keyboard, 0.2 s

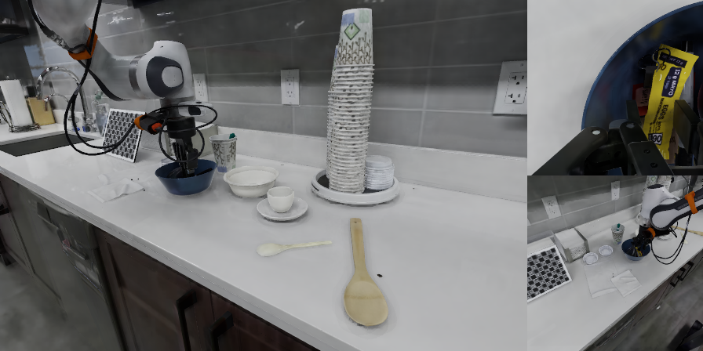R -229 284 799, -1 100 0, -55 0 83, 31. Camera 339, -2 35 94, 100 5 0

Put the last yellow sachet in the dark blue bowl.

> x1
